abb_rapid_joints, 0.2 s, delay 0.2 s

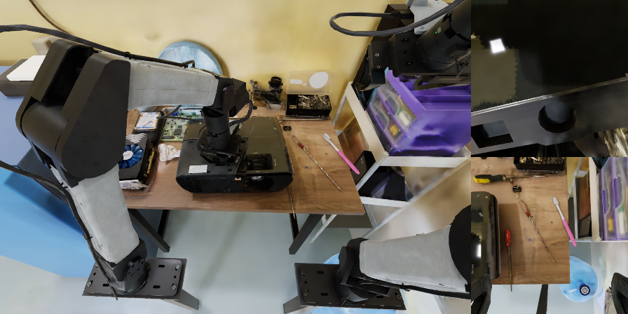R joints -12 77 99 -84 -6 -11, 277 -272 326, 49 0 -87, 0 -100 0, 98. L joints -31 106 75 -58 -1 -20, 288 59 68, 2 1 -100, -20 -98 -1, 10. Camera -80 -6 548, 63 4 -78, 4 -100 -2
T_ROB_R: MoveAbsJ [-12.4,76.8,99.2,-83.7,-6.0,-10.8], vmax, fine, tool0;
T_ROB_R: g_MoveTo 98.2;
T_ROB_L: MoveAbsJ [-31.4,105.6,74.5,-58.2,-0.8,-19.9], vmax, fine, tool0;
T_ROB_L: g_MoveTo 10.5;

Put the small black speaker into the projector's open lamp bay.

T_ROB_R: MoveAbsJ [-10.3,78.0,96.1,-80.9,-5.1,-11.1], vmax, fine, tool0;
T_ROB_R: g_MoveTo 55.8;
T_ROB_L: MoveAbsJ [-31.4,105.7,74.5,-58.1,-0.8,-19.9], vmax, fine, tool0;
T_ROB_L: g_MoveTo 25.5;
